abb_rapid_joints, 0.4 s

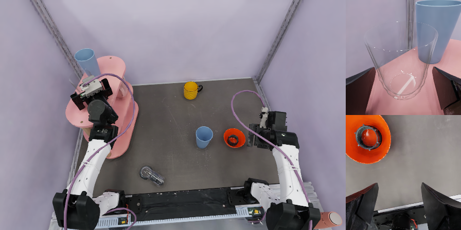R joints -14 56 54 -59 0 0, 202 -355 156, 48 -11 -87, -23 -97 0, 67. L joints -10 69 59 27 -43 14, 390 367 406, 80 55 22, 57 -82 -1, 89. Camera -138 42 972, 55 -2 -84, -7 -100 -2
T_ROB_R: MoveAbsJ [-13.9,55.7,54.0,-58.5,-0.4,-0.2], vmax, fine, tool0;
T_ROB_R: g_MoveTo 66.8;
T_ROB_L: MoveAbsJ [-9.9,68.6,59.2,27.5,-42.9,13.7], vmax, fine, tool0;
T_ROB_L: g_MoveTo 88.8;

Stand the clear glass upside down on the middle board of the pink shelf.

T_ROB_R: MoveAbsJ [-13.9,55.7,53.7,-58.6,-0.5,0.1], vmax, fine, tool0;
T_ROB_R: g_MoveTo 66.0;
T_ROB_L: MoveAbsJ [-9.9,68.4,59.3,27.7,-42.9,13.9], vmax, fine, tool0;
T_ROB_L: g_MoveTo 84.8;
